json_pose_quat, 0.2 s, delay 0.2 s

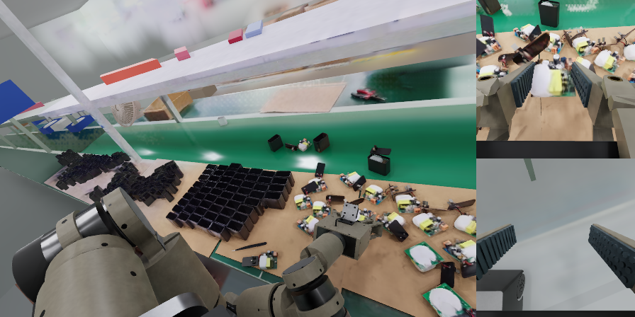R 459 -435 -203, 43 -3 -90, 1 -100 4, 76. L 574 245 86, 74 20 -64, 26 -97 0, 41. Base. Head 55 50. Camera 286 38 619, 30 76 -57, 72 -57 -39
{"right": {"position": [0.459, -0.435, -0.203], "rotation": [0.019, 0.976, 0.012, 0.218], "gripper": 0.076}, "left": {"position": [0.574, 0.245, 0.086], "rotation": [0.055, -0.899, -0.120, -0.418], "gripper": 0.041}, "base": [0.000, 0.000, 0.000], "head": [0.962, 0.873]}

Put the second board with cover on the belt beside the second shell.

{"left": {"position": [0.627, 0.289, 0.146], "rotation": [0.039, -0.902, -0.088, -0.422], "gripper": 0.000}, "base": [0.000, 0.000, 0.001]}
